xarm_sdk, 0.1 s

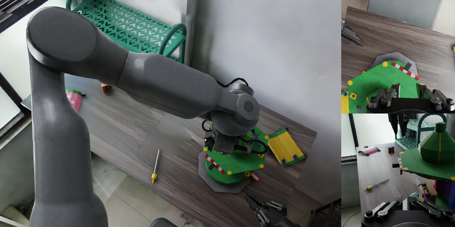R 376 -26 207, 29 86 -42, 95 -32 -1, 12. L 417 116 300, 9 2 -100, -28 96 0, 33. Camera 62 53 1073, 43 28 -86, 54 -84 0
right.set_servo_cartesian([375.6, -25.9, 207.4, -178.7, -65.3, 70.0])
right.set_gripper_position(113)
left.set_servo_cartesian([417.4, 115.7, 300.4, -179.8, 5.3, -163.9])
left.set_gripper_position(317)

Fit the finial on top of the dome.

right.set_servo_cartesian([375.5, -26.0, 207.2, -178.7, -65.3, 70.0])
right.set_gripper_position(114)
left.set_servo_cartesian([397.5, 122.2, 289.5, -179.8, 6.4, -163.3])
left.set_gripper_position(325)
